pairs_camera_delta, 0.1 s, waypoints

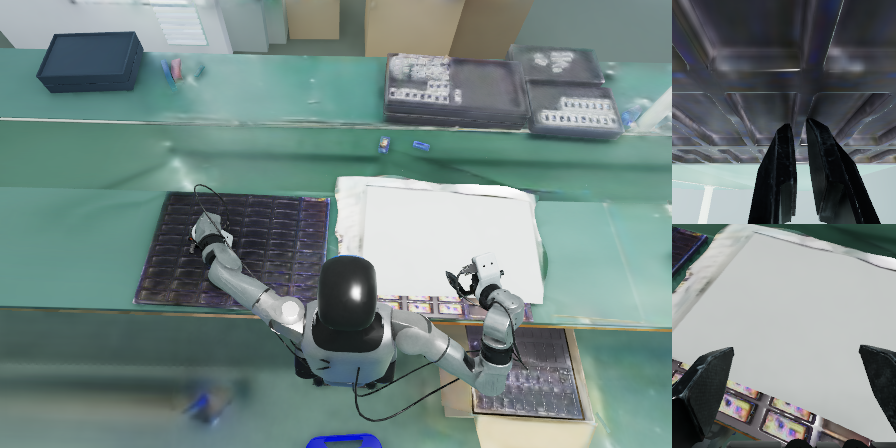R 321 112 956, -26 -41 87, 95 -27 16, 82. L -434 63 1171, -51 38 77, -5 88 -47, 7. Camera 1089, 0 -46 -89

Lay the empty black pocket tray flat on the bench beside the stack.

R: position x=-4 y=-2 z=+6 grip=-40 | L: position x=-4 y=+3 z=-1 rotation rx=-0.1 ry=-0.6 rz=-0.2 grip=+18
